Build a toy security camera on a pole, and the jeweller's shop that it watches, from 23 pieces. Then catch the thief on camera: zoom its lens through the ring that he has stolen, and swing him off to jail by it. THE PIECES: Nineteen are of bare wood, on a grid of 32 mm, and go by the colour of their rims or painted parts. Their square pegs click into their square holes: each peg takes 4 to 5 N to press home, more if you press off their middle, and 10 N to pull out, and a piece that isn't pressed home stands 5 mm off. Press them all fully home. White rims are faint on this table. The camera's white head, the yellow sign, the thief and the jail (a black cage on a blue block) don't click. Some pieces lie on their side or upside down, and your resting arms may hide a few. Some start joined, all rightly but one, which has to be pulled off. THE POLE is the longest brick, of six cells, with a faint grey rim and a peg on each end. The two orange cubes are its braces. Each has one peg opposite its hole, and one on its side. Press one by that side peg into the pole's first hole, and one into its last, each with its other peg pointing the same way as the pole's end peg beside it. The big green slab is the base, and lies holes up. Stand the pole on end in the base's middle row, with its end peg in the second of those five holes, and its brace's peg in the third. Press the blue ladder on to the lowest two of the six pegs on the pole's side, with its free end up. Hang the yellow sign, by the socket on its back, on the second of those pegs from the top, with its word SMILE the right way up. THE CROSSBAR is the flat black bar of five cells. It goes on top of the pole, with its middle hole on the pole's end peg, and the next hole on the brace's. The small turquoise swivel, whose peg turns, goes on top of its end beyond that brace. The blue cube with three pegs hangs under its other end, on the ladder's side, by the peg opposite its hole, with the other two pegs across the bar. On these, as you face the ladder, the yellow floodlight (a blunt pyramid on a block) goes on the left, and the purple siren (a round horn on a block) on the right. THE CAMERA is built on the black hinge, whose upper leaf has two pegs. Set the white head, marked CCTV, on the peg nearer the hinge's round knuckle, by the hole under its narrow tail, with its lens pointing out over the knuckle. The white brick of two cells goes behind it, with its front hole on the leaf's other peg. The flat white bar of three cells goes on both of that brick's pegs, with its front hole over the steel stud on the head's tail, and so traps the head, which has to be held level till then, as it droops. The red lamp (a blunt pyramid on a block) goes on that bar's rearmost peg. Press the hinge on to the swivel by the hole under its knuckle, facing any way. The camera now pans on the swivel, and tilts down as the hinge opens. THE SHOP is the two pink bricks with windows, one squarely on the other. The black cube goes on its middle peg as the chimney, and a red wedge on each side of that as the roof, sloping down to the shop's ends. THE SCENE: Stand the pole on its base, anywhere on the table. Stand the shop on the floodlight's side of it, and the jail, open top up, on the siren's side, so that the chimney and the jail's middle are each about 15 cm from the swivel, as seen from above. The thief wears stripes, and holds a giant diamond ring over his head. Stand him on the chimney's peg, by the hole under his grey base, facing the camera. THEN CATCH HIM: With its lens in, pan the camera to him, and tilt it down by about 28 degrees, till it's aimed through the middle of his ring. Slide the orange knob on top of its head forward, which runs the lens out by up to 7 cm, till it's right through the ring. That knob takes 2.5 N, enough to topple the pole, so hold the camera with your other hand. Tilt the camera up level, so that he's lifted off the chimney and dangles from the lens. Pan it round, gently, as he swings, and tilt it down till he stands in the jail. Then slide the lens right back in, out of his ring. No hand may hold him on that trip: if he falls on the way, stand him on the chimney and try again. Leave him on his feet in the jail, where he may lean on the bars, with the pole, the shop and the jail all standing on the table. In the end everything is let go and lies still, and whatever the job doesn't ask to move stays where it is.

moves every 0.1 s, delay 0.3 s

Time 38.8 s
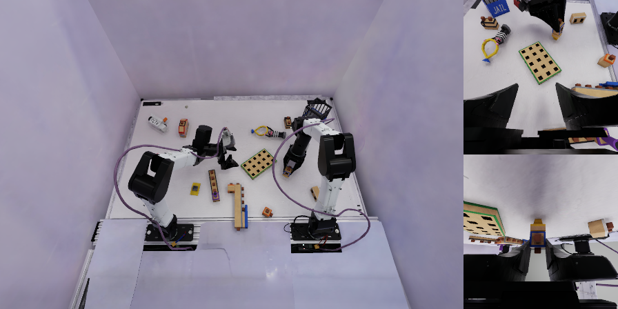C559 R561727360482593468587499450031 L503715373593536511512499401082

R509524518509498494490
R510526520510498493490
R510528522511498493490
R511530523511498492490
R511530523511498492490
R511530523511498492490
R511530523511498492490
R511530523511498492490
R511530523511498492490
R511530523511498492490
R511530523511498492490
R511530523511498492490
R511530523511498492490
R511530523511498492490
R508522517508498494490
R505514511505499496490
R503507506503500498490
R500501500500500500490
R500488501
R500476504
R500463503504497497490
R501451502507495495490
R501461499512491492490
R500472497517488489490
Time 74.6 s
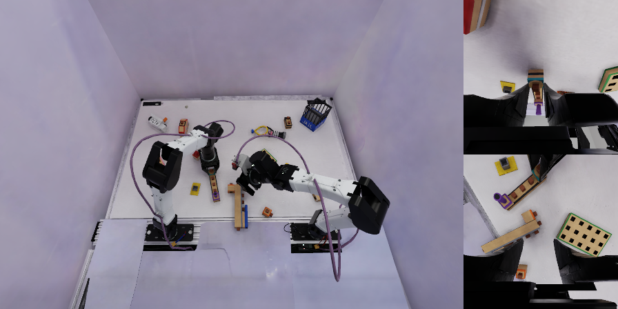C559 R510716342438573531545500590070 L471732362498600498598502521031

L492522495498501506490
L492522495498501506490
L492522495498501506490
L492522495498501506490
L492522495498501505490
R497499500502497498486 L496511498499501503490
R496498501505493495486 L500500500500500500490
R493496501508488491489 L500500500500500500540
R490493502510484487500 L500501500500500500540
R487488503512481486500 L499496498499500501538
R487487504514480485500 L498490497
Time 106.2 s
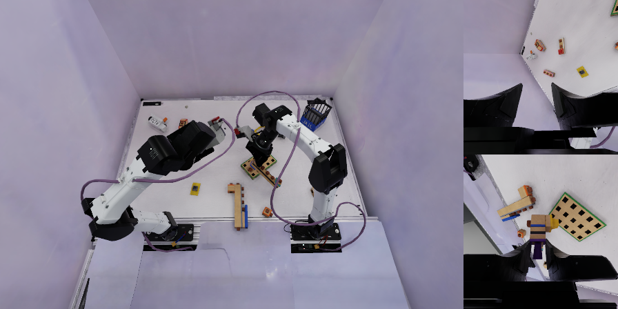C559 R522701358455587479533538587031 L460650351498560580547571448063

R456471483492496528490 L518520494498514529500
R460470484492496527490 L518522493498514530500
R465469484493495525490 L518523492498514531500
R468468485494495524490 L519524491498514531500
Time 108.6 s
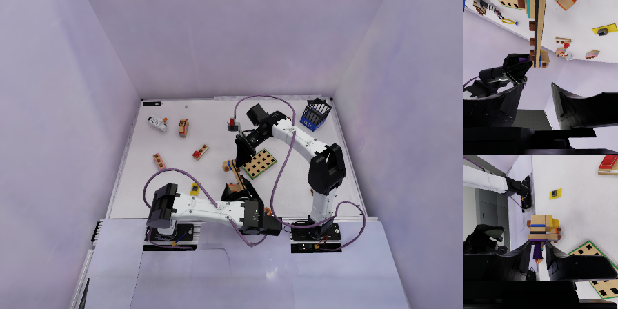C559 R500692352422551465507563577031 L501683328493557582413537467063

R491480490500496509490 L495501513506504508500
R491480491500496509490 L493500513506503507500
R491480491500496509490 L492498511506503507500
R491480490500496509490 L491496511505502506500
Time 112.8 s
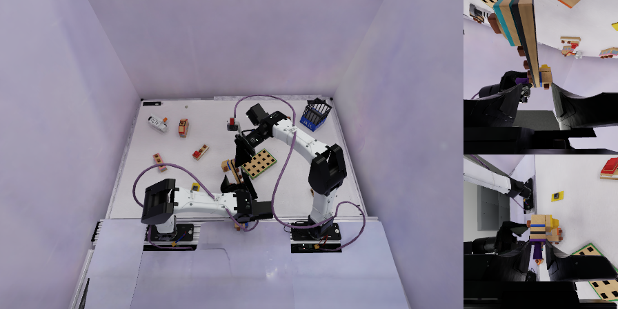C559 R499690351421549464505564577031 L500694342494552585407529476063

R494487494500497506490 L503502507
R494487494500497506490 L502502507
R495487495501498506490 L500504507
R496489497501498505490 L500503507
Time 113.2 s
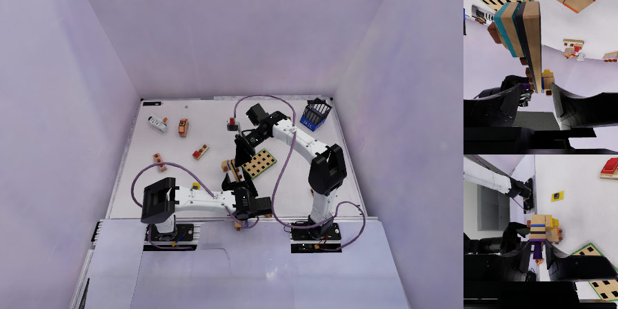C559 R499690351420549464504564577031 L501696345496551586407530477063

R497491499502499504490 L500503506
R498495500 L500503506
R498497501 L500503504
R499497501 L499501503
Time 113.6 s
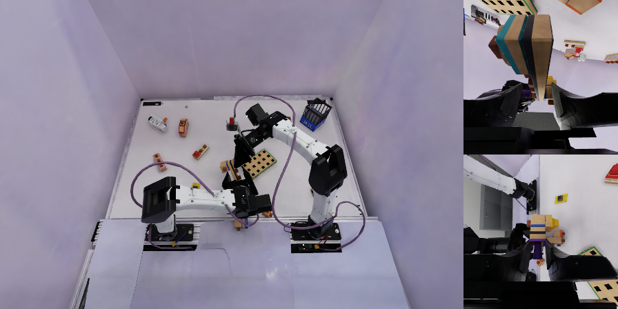C559 R498688349419546462501564577031 L501698347496551586407531478063

R499497501
R499497501
R499497501
R499497501
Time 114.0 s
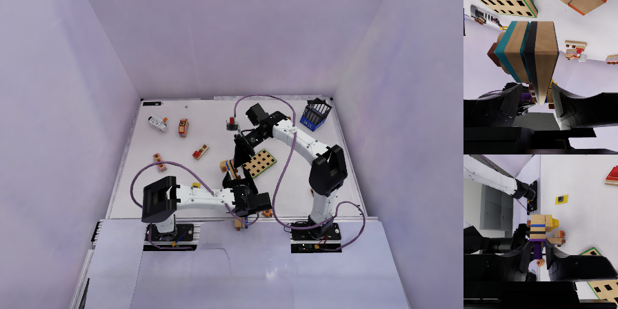C559 R497688349419545462500564577031 L501698348496551586407531478063

R499497501
R499497501
R499498501
hold
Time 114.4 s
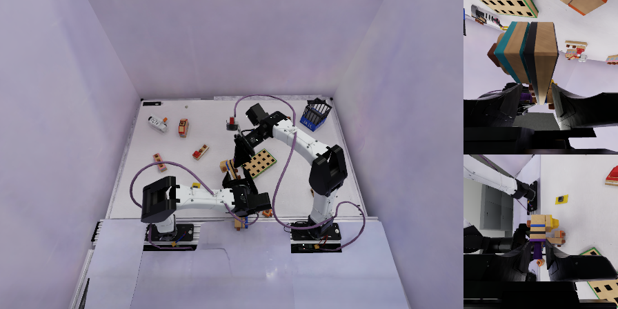C559 R497687349419545462500564577031 L501698348497550586407531478063

hold
hold
hold
L500499497
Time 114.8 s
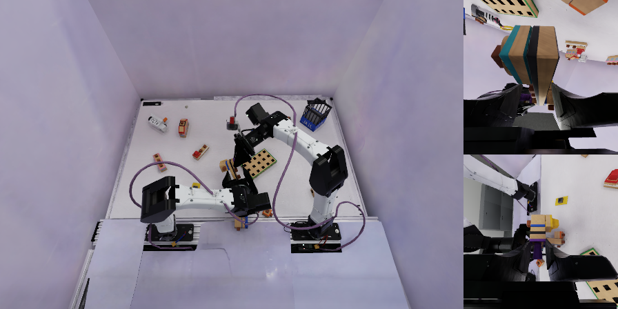C559 R497687350419545462499563577031 L501698348497550586408531478063

L500499494
L500499492
L500498490
L500498489
L502498489
L503498491
L503497494
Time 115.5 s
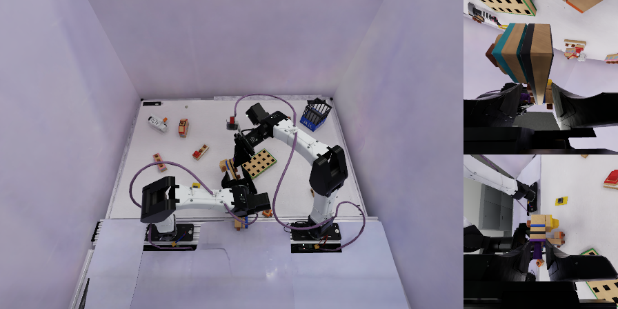C559 R497687350419545463499563577031 L500698348496550587407531478063

L504497495
L504497495
L504497495
L505497495
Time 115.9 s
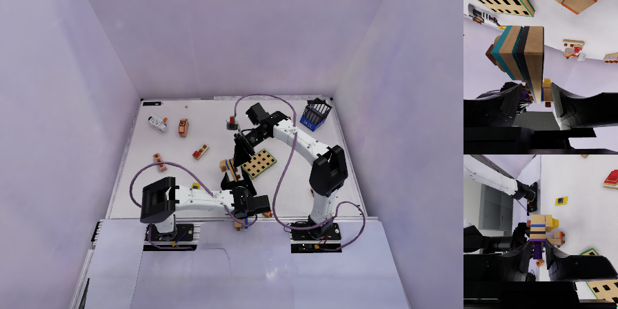C559 R497687350419545463499563577031 L500698346495550586407530478063

L505497495
L505497495
L505497495
L505497495
L505497496
L504497498
L503498500
L502499500
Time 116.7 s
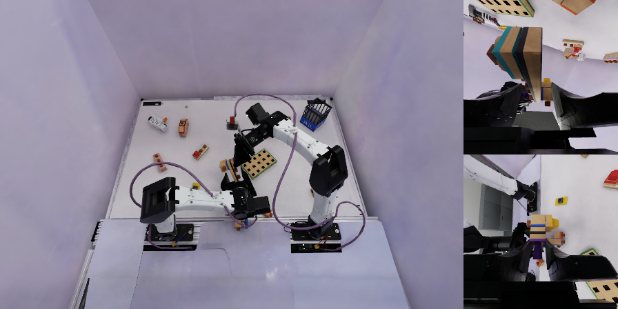C559 R497687350419545463499563577031 L500698345496550586407530478063

L502499500
L502499500
L502499500
L502499500
L502499500
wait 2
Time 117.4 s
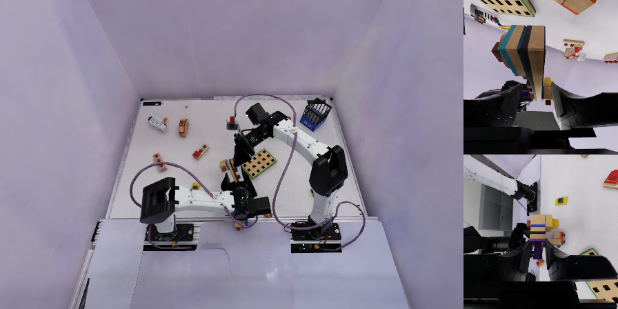C559 R497687350419545463499563577031 L500698345496550587407531478063

hold
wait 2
L501501500500500500460
L501501500500500500460
L501501500500500500460
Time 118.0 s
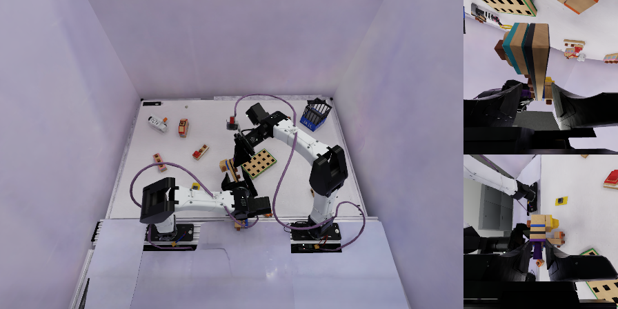C559 R497687350419545463499563577031 L500697345496550587408531478063

L501501500500500500473
L501501500500500500473
L501501500500500500473
hold
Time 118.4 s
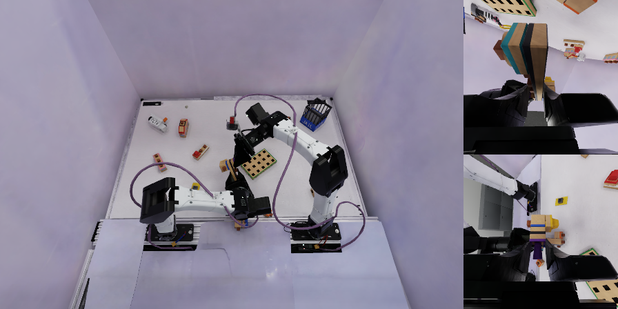C559 R497687350419544463499563577031 L500697345496550586408531478028

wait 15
R502500501500501499490 L498503500
R504500502499502498490 L494505500499499501490
R506500503499502498490 L491506500498498502490
R508500504499503497490 L488508500497497502490
R509499503499503497490 L485510500497496503490
R511499504499504496490 L482511500496495504490
R513499504499504495490 L479513499496495504490
R515499505498505495490 L476514499495494505490
R517499506498506495490 L473515498494493506490
R518498507499506494490 L469517498494492507490
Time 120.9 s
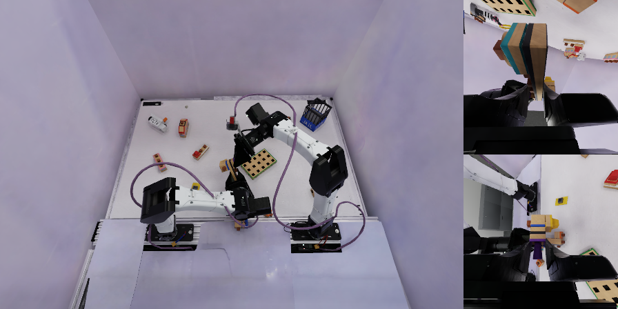C559 R497687349419545463499563577031 L500697345496550587408531478027

R519498508499507494490 L467518498493492507490
R521498508498507493490 L464519498493491508490
R522498509498507493490 L462519498493491509490
R523498509498508493490 L460520497492490510490
R525498509498508492490 L457521497492490511490
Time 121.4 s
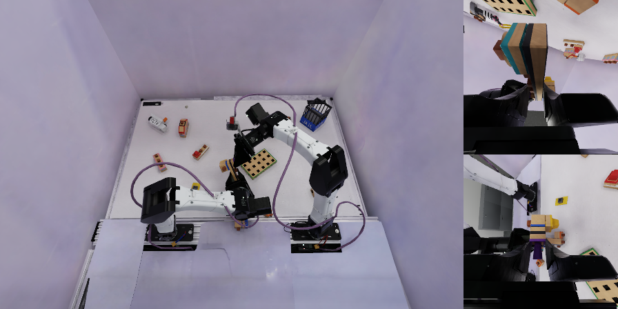C559 R497687349419545463499563577031 L500697345496550587408532477027

R522498508499508493490 L460519498493491512490
R513500502500504494490 L470513499495494509490
R508502500500502494490 L476510500496496508490
R507504500500502494490 L479509501497497508490
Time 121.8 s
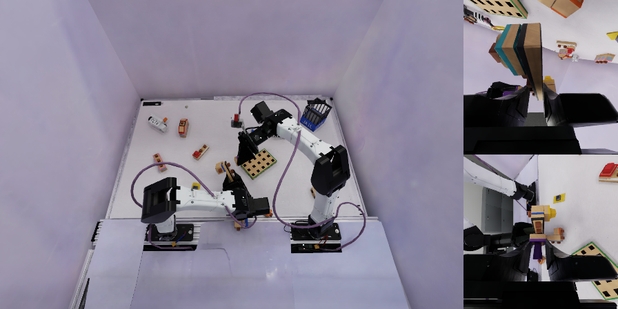C559 R501686351418545465504565576031 L496700344491552585409530472027

R507505501500502494490 L480508501497497508490
R506505502501502495490 L480507501497497508490
R506505502501502495490 L480507501497497508490
R506505502501502495490 L481507501497498508490
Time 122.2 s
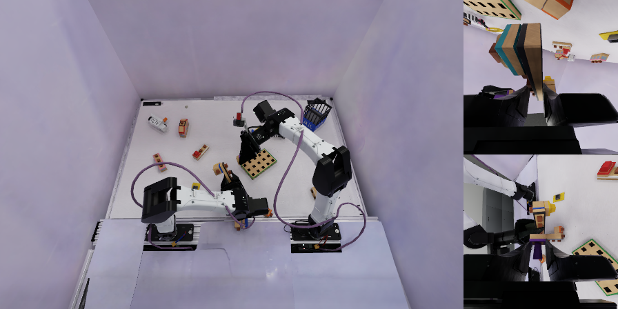C559 R503685352418546466506566575031 L494701344488554583409528469027

R506505502501502495490 L481507501497498508490
R506504502501502495490 L482507501497498507490
R506504502501502495490 L482507502498498508490
R504502501501502496490 L482507502498498508490
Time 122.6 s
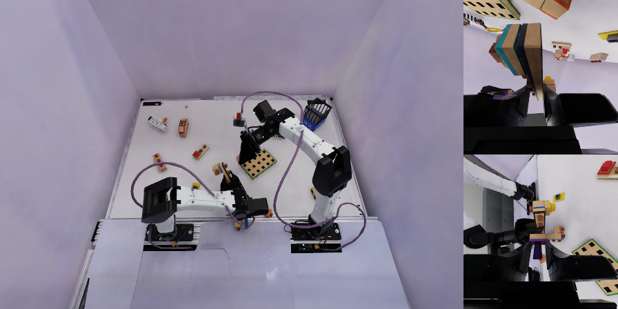C559 R503685352418546466506566575031 L493701344488554583409528468027

R503501501501501497490 L482507502498498508490
R503500501 L482507502498498507490
R503500501 L482507502498498508490
R502500501 L484505501498498507490
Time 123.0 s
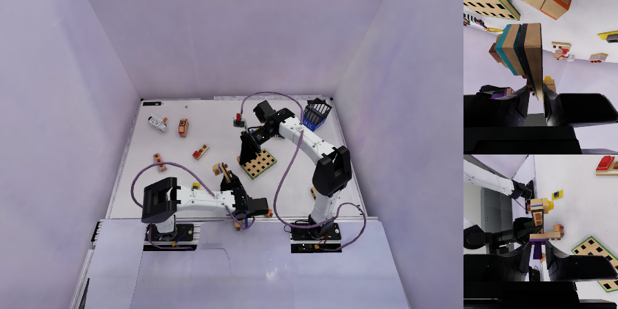C559 R503686352419548467508565575031 L493701344488554583409528468027

R502499501 L487503500498499505490
R502499501 L488503500498499505490
R502499502 L488503500498499505490
R502499502 L489503500498499505490
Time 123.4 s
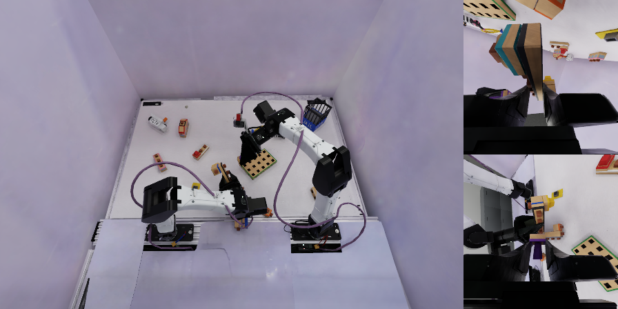C559 R504686352419549467509565575031 L492702344486554583409526467027

R502499502 L489503500498499505490
R502499502 L489503500498499505490
R502500501 L488503500498499505490
R502500501 L489503500498499505490
R502500501 L489503500498499504490
R502500502 L491502500499499504490
R502500502 L491502500499499503490
L491502500499499503490
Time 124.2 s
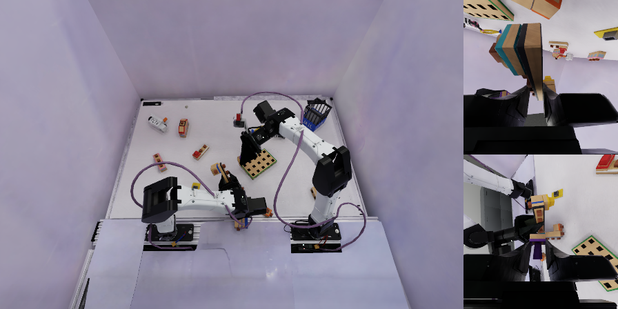C559 R504686352419549467509566575031 L491702344485555582409524467027

L492502500499499503490
L492502500499499503490
R509497502 L480505498499498502490
R516495504 L469509496498497501490
R527499503503503494490 L463510496496492496490
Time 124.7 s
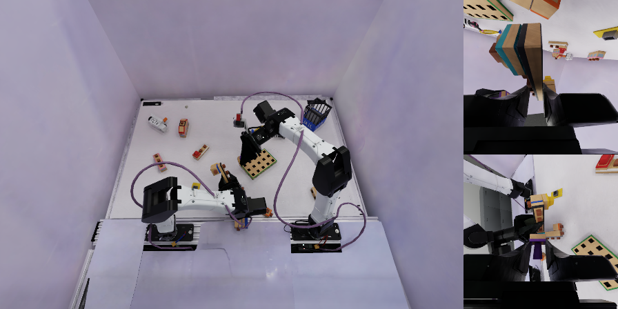C559 R504686352419549467510565575031 L491702344485555582409524467027

R533504502506504490490 L466505498495488489490
R533511497508507485490 L475501500495483483490
R530517493510508482490 L476503500494480483490
R529525493509511479490 L477505498493479483490
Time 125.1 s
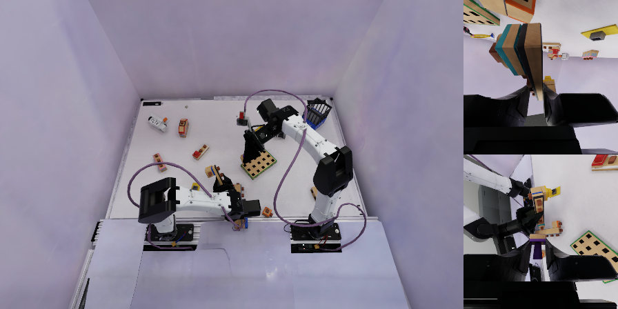C559 R508685353420552470513564576031 L484706343481556581409521464027

R527529499509513478490 L480504497493478482490
R525530504510516479490 L483501496494478481490
R523529506511517480490 L486499496494477480490
R523526508512518482490 L486498495495476480490
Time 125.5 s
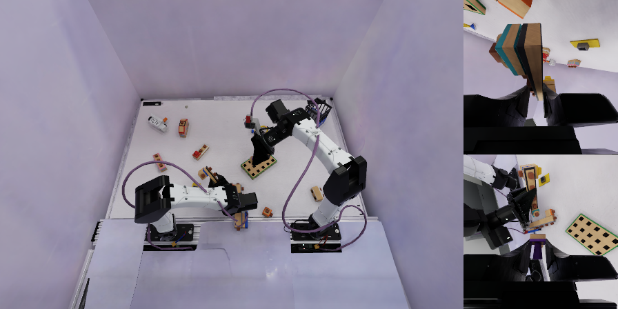C559 R517685351426564480525554580031 L479707344477562575420531449027

R523522511514520484490 L486497494495476481490
R523520513514520485490 L487496492495476481490
R523520514513521487490 L488496491495476481490
R521518515513520488490 L489495490495475481490
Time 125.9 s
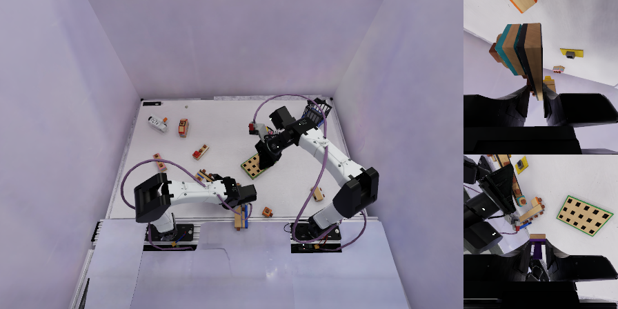C559 R526691350439579499547537580031 L474710344471571565440540430027

R520517515512520490490 L489495489495475482490
R517515515512518491490 L490495488495474483490
R515513515511517493490 L491495488495474483490
R513512514510515494490 L492494487495474483490
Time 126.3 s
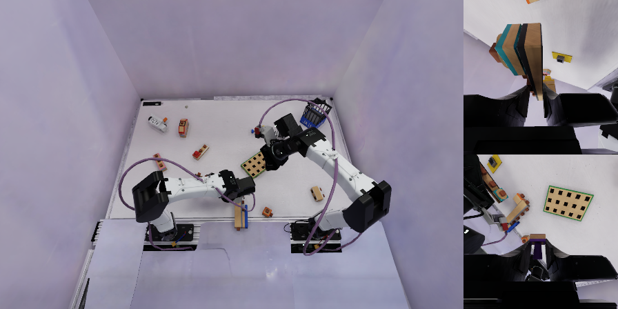C559 R533694351451585519564520574031 L470710343469577555464544418027

R512512513510514495490 L493494487496474483490
R510511512509513496490 L494493486496473484490
R508510511508512497490 L495493486496473484490
R506509512507510498490 L497495486496473484490
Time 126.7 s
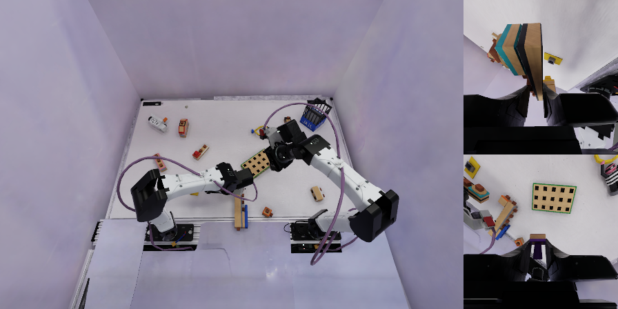C559 R539695352461586534575508566031 L468711341467584544491544410027

R504509511506508498490 L498498485496473485490
R502510510504506499490 L499500485496473485490
R500509509503504499490 L501501485496473485490
R498509508502503499490 L503501486496472485490
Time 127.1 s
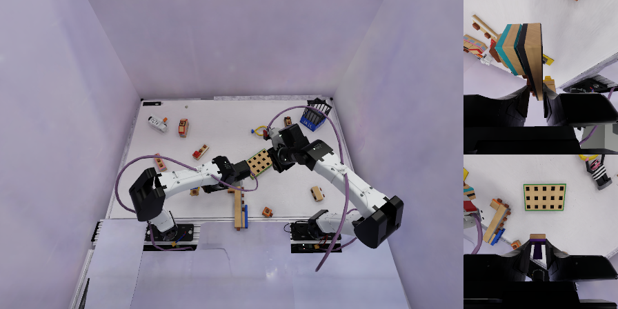C559 R542696353466584542580503560031 L466711339468588535516541410027

R498509507502503499490 L504500487496472486490
R498509507501503500490 L506500487496472486490
R497509507 L507500487496472486490
R497509506 L509499488496472487490
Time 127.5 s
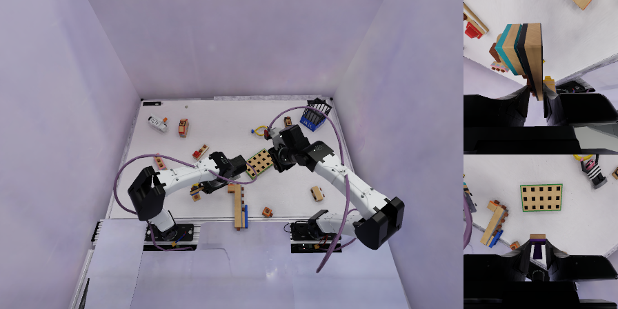C559 R543696353468584544582501558031 L465714336470593523545535418027

R497509506 L510499488496471487490
R497509507 L511498489495471487490
R497509507 L512498490495471487490
R497509507 L513497491495471488490
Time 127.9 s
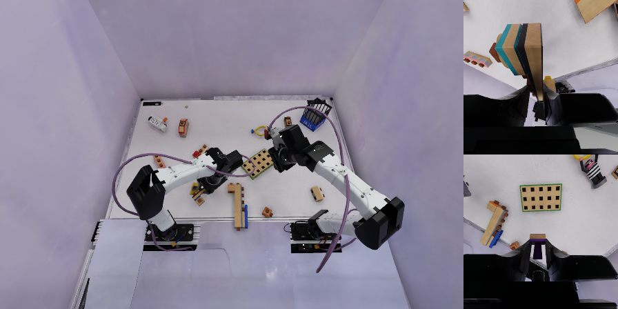C559 R543696353468584545582501557031 L466715334474595514565528429027

R497509507 L514497492495471488490
R497509507 L516496493495471488490
R498508506 L516496494495471489490
R498507504 L517495495494472489490
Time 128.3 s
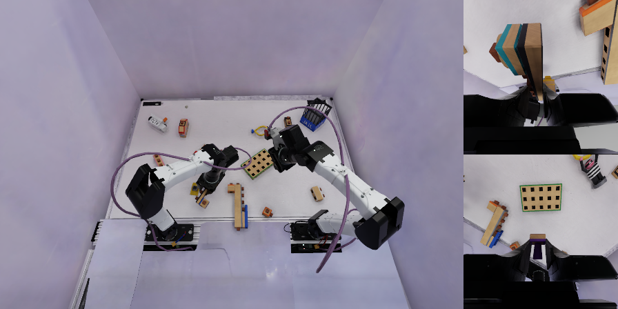C559 R543696353468584545582501557031 L467717332479598504583520449027

R499505503 L518495496494472489490
R499504502 L517495497494474490490
R499505501 L517495498494475490490
R499505501 L517498500495477491490
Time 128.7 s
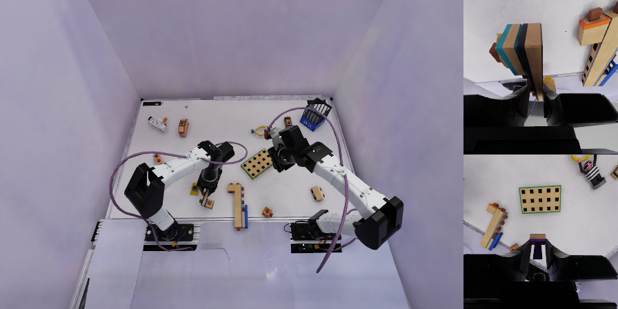C559 R542697355468583546583501556031 L469717331487599495596512475027

R499505501 L517501500495479491490
R499505501 L515512500496483493490
R500505500 L512520499496488494490
R500505500 L509522497496492495490
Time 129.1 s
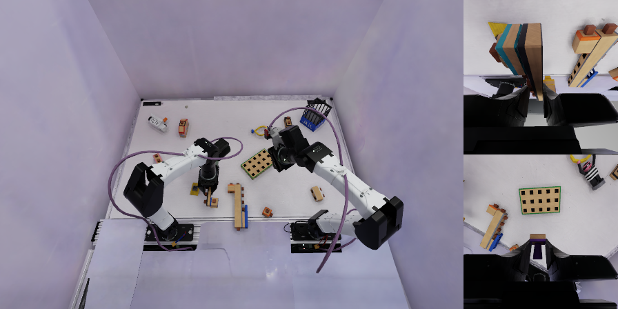C559 R542697355468582547583501556031 L471717331494599490600506497027

R500505500 L506521496496495496490
R500505500 L506517497497496496490
R500505500 L505515497498497496490
R499505500 L504512496497498497490
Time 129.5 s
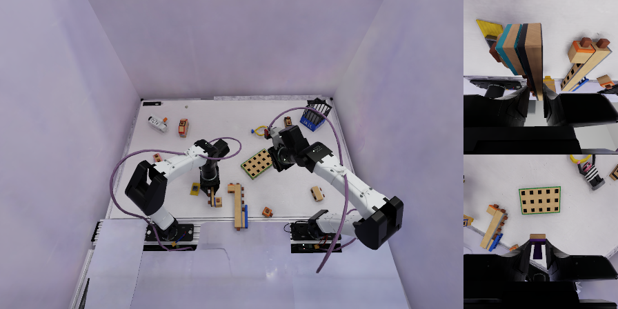C559 R542697355468582547583501556031 L474722331498599488600503508027

R499504500 L503511496497498497490
R499502500 L503510496497498497490
L502511494497498497490
L502508494497498497490
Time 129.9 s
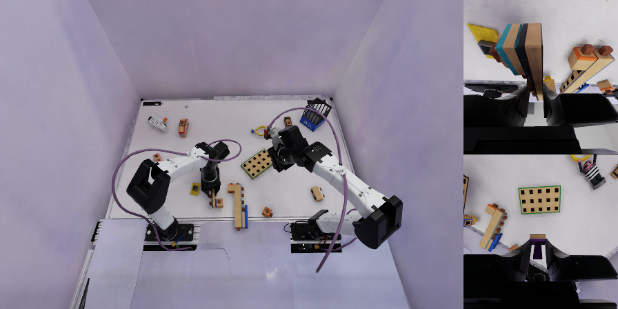C559 R542698355468583546583500556031 L474726332499599488600502509027

L502508494497498497490
L502508494497499498490
L501508494497499498490
L501508494497499498490
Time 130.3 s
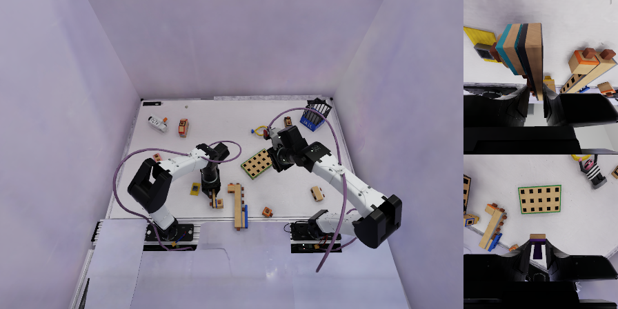C559 R542698355469583546583500556031 L474728332499599488600502510027

L501508494497499498490
L502508494497499498490
L502508494497500498490
L502508494497500498490
L502508494497500498490
